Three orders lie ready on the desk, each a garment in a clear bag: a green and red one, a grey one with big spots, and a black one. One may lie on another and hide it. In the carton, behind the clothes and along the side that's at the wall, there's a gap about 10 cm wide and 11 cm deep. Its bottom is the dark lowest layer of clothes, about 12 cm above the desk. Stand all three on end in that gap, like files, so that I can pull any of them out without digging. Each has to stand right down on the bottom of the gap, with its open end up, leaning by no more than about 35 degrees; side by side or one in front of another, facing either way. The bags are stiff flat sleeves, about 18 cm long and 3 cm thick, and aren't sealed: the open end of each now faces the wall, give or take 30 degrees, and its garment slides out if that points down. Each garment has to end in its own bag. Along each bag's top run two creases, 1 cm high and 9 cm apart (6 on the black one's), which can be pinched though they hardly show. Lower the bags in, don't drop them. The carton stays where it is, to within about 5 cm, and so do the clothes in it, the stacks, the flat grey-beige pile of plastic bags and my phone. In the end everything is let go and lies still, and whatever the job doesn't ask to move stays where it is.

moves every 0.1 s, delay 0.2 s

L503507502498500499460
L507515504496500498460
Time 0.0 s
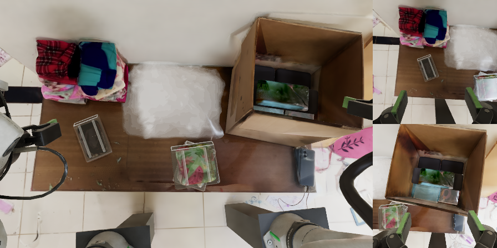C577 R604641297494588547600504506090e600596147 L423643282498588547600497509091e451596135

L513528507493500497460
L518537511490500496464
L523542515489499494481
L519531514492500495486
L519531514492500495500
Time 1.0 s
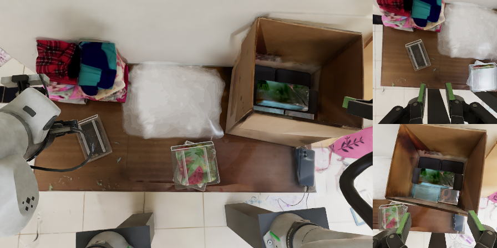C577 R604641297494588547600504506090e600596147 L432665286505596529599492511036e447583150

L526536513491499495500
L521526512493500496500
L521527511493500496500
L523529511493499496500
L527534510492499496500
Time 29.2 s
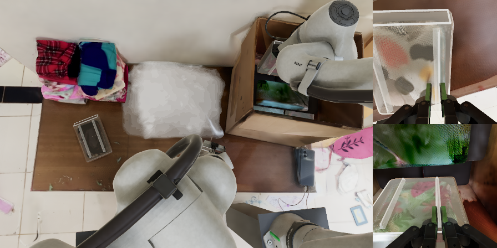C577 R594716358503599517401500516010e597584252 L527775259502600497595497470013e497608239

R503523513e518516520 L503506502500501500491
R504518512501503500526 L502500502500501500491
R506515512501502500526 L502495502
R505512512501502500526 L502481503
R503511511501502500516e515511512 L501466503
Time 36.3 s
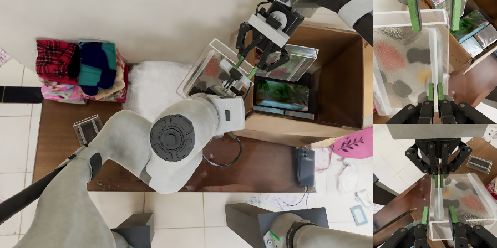C577 R540656318461577450423502564036e596577239 L528670305536583543577500436009e442570196

R488512497502499503500
R489511499502500503500
R490511500501500503500 L500496500
R491510501501500503500 L501495500
R492507502501500503500 L500495500
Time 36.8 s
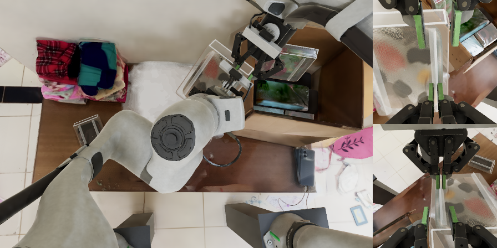C577 R539661315461578450422502563036e596576238 L527671305535583543577501436009e442570196

R492506503501500503500 L500495501
R491505502501500503464 L500495501
R491504502501500503464 L500495501
R491503501501500503465 L500495501
R491502500501500502480 L499497500
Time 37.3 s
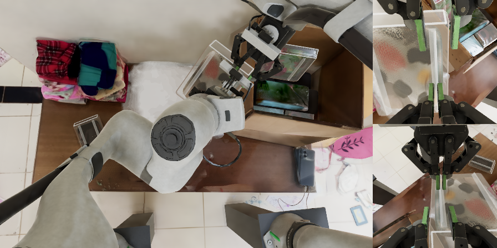C577 R539662315461578450422501563027e596576238 L528671305535583543577501436009e442570196

R491501498501500502489 L497497501
R490499497501500502490 L497497501
R491500497500500502490 L497498501
R491501497 L497499501
R491503497 L497500501
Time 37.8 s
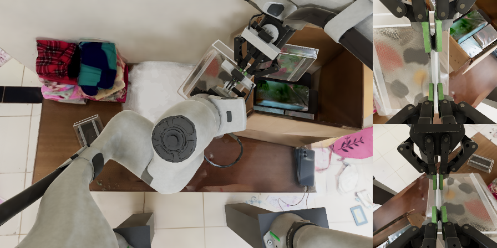C577 R539661316461578452423501563010e595576237 L528670305536583543576501435009e442570196

R491503497 L497501501
R491503497 L497501501
R491503497 L497501501
R491503496 L497501501
R491503496 L497501500
R491503496 L497501500
R492504496 L498501500
R492504496 L498502500
R492504495 L499502500
R493504495 L499502500
R493504495
R493504495
R493504495 L499501499499500500527
R493503495 L499501499499500500527
R493503495 L497499496499500500527
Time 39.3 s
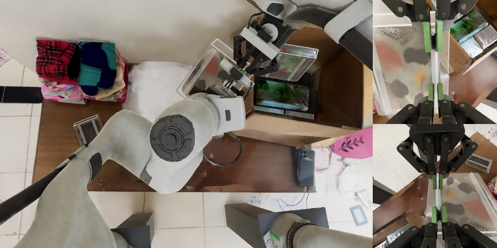C577 R538661316460579452423500564010e595576237 L528670305536583544577500436009e442570195

R493501497 L498498491500502501515
R499496495501499502490 L493495482499502502500
R505490494503498502490 L486494474498502503500
R518484488504497501490 L476498472496500505500
R529479482506497500490 L469501473496499507500
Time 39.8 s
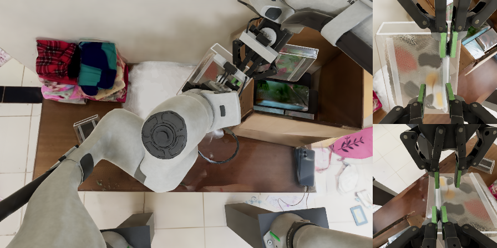C577 R538663314461578451422501563010e595576236 L524667307536582544579499438036e439570193

R538475477506497499490 L466505475495498509500
R541474475507497498490 L462510480495496511500
R541474473507497498490 L460514484494494512500
R541475473507497498490 L458516487494493513500
R532481478505498498490 L468515489495496511500
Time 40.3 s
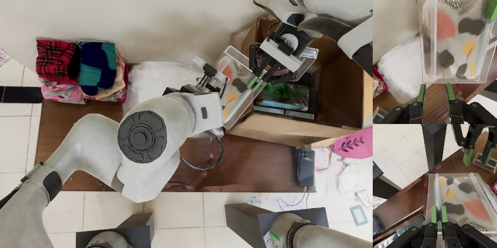C577 R548657309464581454420498560010e593573226 L511665301528587540582500443036e433572183

R532482480505497498490 L468516490495496511500
R534483481506497498490 L466518490495495511500
R539481480506496497490 L461520491495494512500
R533485484505496497490 L470516492496495510500
R534485485506496496490 L470518491496495510500
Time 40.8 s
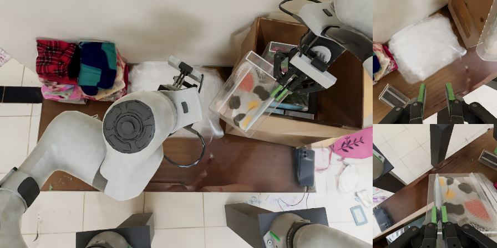C577 R559650301467585459418496557010e588571213 L495668300515593534588504452036e433572178

R535486487506495495490 L468519491496495510500
R540485487507494495490 L462522491495494510500
R532488489505496495490e502501481 L472518492497496509500
R532488492505496495490e504500482 L471520492497495508500
R531489494506495495490 L470523492496495509500
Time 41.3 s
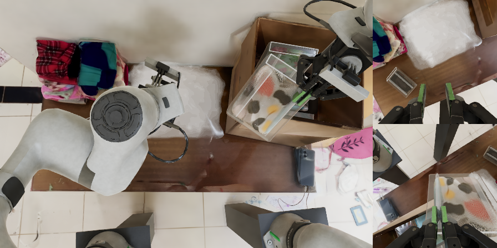C577 R570646297470589464416493554010e586571204 L481673299504596529592508461036e435573177

R533489496507493494490 L464526492495493509500
R525491498506495495490 L474522494496496508500
R524492501506495495490 L474524495496496507500
R525493505507494494490e510500490 L472528496496495507500
R530494508509493493490e512500490 L467533496495494508500
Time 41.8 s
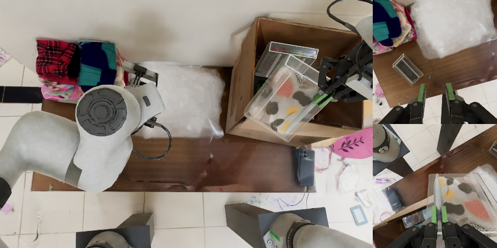C577 R580642296474592469414493550010e586571199 L468679297496597524595511471036e437573176

R529495513510493493490 L464538496495493507500
R528496517510493493490 L465541497495493506500
R526497519510493493490 L466542498495493505500
R525499523511493493490e513499498 L469544500496493504500
R523500526511493493490e516499500 L470545500497493504500
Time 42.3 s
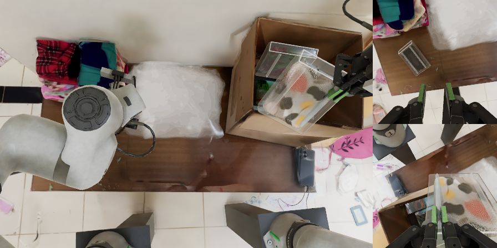C577 R588641299481595477410492543010e589571196 L454688294489598517598514483036e439572179

R522501528511492493490 L471546500497493503500
R516501521507494494490 L482537501498497503500
R514503526507494493490 L483538500498497502500
R514505532508494493490e514498513 L482540500499496502500
R516506540509493492490e516498517 L478545498499495501500
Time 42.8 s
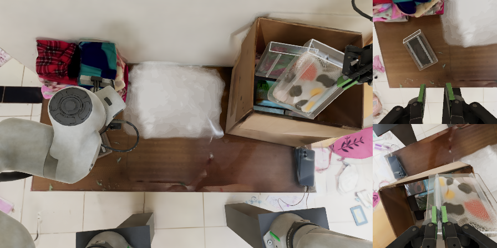C577 R594641307487598488407492537010e592571196 L441699293486598511599514495036e441570188

R513506533506494494490 L484538498499497501500
R511509538506494494490 L485541498499497500500
R511511545507493493490 L485544498499497500500
R511512552509492492490 L483549497499495499500
R509511544507493493490 L487543497
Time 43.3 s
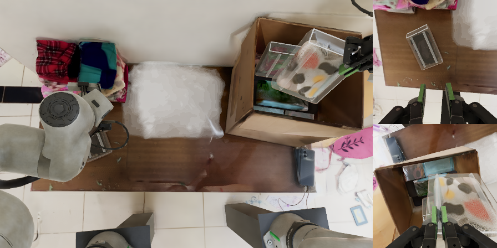C577 R597642316492600499405493531010e596571197 L432710292487599509599513506036e441570198

R508513544506494494490 L487546496499497499500
R508515545506494493490 L487547496500497499500
R509517549507493493490 L485551496500495498500
R508515543505494493490 L489545496500497499500
R507519540505495493490 L489547496500497498500
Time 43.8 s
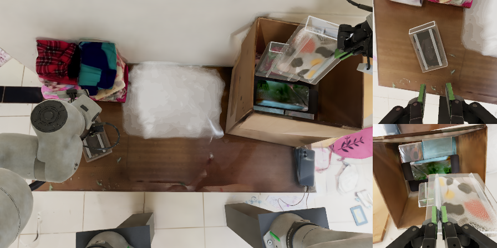C577 R599647329496600509403494524010e600570203 L424722291489599508598510516036e440572212

R507522538504495493490 L489548497500496498500
R507526539505495493490 L486551498500495497500
R506523533504496493490 L490546499499496497500
R506527529503496493490 L490548499499496497500
R505530525502497494490 L491550499500496496500
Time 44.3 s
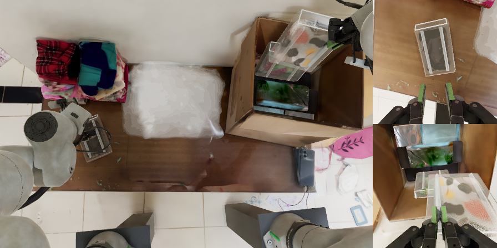C577 R600655340498599515402495520010e603571211 L415735289491599508596507527036e436577226

R506533525502497494490 L490553499500496496500
R506528522502497494490 L494547499500498496500
R506521519502497494490 L497547499500499496500
R505513517502497494490 L502543500500500497500
R505508515502497494490 L505540501500501497500
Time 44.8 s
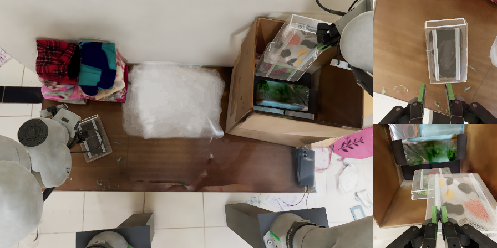C577 R601667344499599516402496519010e604571218 L407749287493599508593503538036e429586240

R505505514502497494490 L508537501500502497500
R505503514502498494490 L510533501500503497500
R505502514502498493490 L510529500500503497500
R506500514502498493490 L512523500500503498500
R506498515502498493490 L513521500500504498500
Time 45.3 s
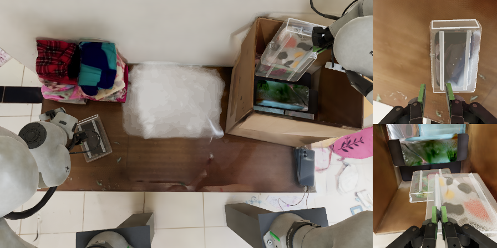C577 R601672345498599516402495518010e605572220 L404758287495600508591502542036e423593247

R506497515502498493490 L515521500500504498500
R506497514502498494490 L515522499500504498500
R506496514502498494490 L516523499500504498500
R505496513502498494490 L516522498500504498500
R504496511501499495490 L516520499500505498500
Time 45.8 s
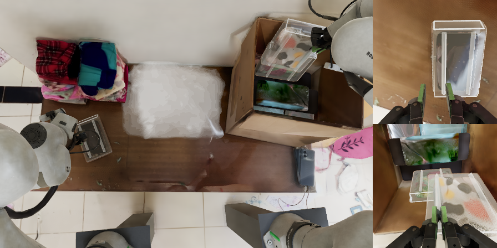C577 R601672346499599516402497518010e604572221 L403761288495600508591501542036e421596250

R503496508 L516517499500505498500
R502498504 L516515499500505498500
R502499501 L516513498500505498500
R501500498 L516513498500505498500
R500500497 L516513498500504498500
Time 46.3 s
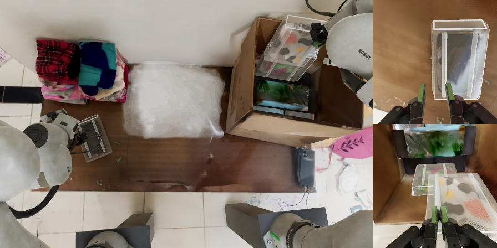C577 R602671349504598518401501516010e602572223 L403763288495600508591501542036e421599252

R499499496 L514512498500503499500
R499499496 L509509498
R499499496 L504504499
R498499496
R498499497 L500498502
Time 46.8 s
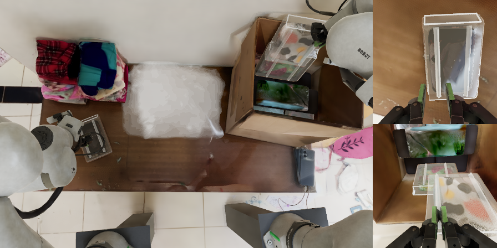C577 R603672350505598518401502516010e602572223 L407767287497600508592500539036e420601254

R498499497 L500497502
R498499498 L500497500
R498498498 L499497499
R498498498 L498497498
R498498498 L498497498
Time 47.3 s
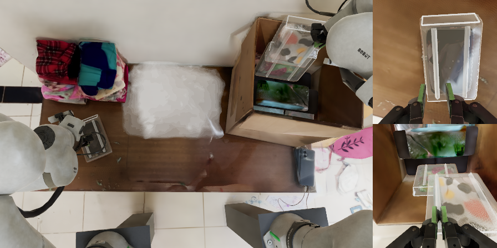C577 R603672349505598517401502516010e602572223 L407767288497600508592500539036e421602255

R498498498 L499497498
R498499498 L500497499
R498499499 L501497499
L501498499
L501498498
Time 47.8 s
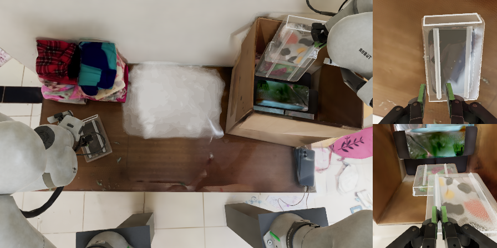C577 R602671349504598517401502517010e602572223 L406767288496600508592500539036e421602255

L501499498
L501499497
L501499497
L501499497
L501499498
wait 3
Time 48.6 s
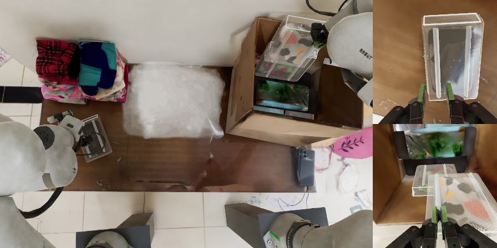C577 R602671349504598517401501516010e602572223 L407767287496600508592500539036e421601254

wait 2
R498507501501500501490 L501510504
R496514503502500501490 L502518507
R491527506504500501490 L503526509
R487537509505499500490 L502533510
R487541510505500500490 L501536511
R491538511505502497490 L499535511
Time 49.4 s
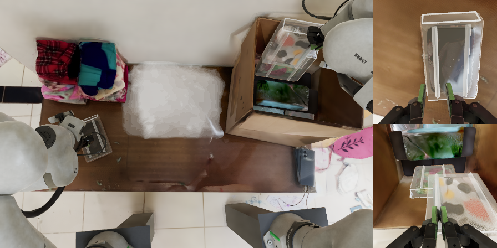C577 R600675348503598519401500516010e602572223 L408768287497600507592500539036e422602255

R498532513503503497490 L498528510
R504521514502503497490 L498520509
R508514515501502497490 L498515509503500500500
R510510513 L498511508503500500500
R510509513500500501490e491504515 L499510508503500500500
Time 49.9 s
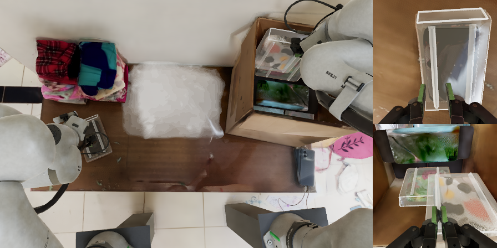C577 R595685348504597523401500515010e598572226 L408774288497600505592501539036e421608260

R507523514 L499514507503500500500
R505534514 L499517505
R504550513e501512539 L500517503
R503563511e504515546 L500514503
R502565509498500503490e508516546 L500510503
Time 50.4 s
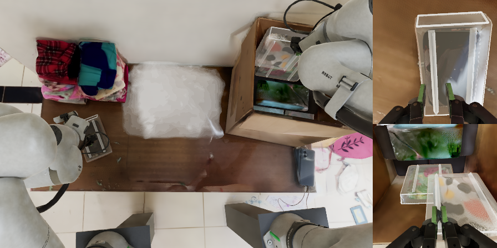C577 R596687350506597525401502516010e596573228 L408776289497600507592500539036e421610261

R502568506498500503490 L500507503
R502565504 L500508503
R501557502 L500508503
R501553501 L500508503501501500464
R501550501e515519534 L500507503501501500464
